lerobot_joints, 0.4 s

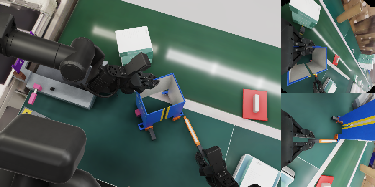R joints 4 -106 59 -118 -58 -15 -1, 293 -376 49, 49 37 -79, 67 -74 6, 16. L joints 92 154 80 -109 106 28 39, 451 -128 189, 46 -55 -70, -77 -64 0, 4. Camera 51 -217 1200, 32 11 -94, 34 -94 0
{"right_j1.pos": 4.4, "right_j2.pos": -105.6, "right_j3.pos": 59.3, "right_j4.pos": -117.8, "right_j5.pos": -57.8, "right_j6.pos": -15.0, "right_j7.pos": -1.2, "right_grip.pos": 15, "left_j1.pos": 92.2, "left_j2.pos": 154.4, "left_j3.pos": 80.2, "left_j4.pos": -109.4, "left_j5.pos": 106.4, "left_j6.pos": 27.6, "left_j7.pos": 38.8, "left_grip.pos": 3}

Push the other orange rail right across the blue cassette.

{"right_j1.pos": 5.6, "right_j2.pos": -103.4, "right_j3.pos": 61.1, "right_j4.pos": -118.9, "right_j5.pos": -57.3, "right_j6.pos": -15.9, "right_j7.pos": -3.5, "right_grip.pos": 0, "left_j1.pos": 92.1, "left_j2.pos": 154.6, "left_j3.pos": 80.1, "left_j4.pos": -109.3, "left_j5.pos": 106.7, "left_j6.pos": 28.0, "left_j7.pos": 38.6, "left_grip.pos": 0}
